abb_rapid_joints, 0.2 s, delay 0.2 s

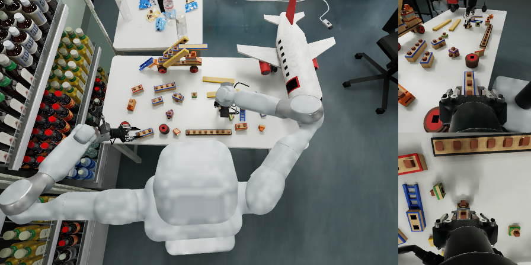R joints 33 50 -88 96 -29 16 -55, 525 -181 13, 26 -4 -97, 13 99 -1, 31. L joints -35 -4 97 -100 -45 -2 46, 387 279 46, 20 -68 -71, -96 -27 -1, 41. Camera -27 -25 1216, 32 -1 -95, -6 -100 -1
T_ROB_R: MoveAbsJ [33.2,50.1,-88.5,95.7,-29.1,15.6,-54.6], vmax, fine, tool0;
T_ROB_R: g_MoveTo 31.1;
T_ROB_L: MoveAbsJ [-35.0,-3.9,96.8,-99.9,-44.9,-2.5,46.5], vmax, fine, tool0;
T_ROB_L: g_MoveTo 41.4;

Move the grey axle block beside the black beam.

T_ROB_R: MoveAbsJ [35.2,49.7,-87.4,97.2,-26.5,15.7,-57.2], vmax, fine, tool0;
T_ROB_R: g_MoveTo 0.0;
T_ROB_L: g_MoveTo 41.3;
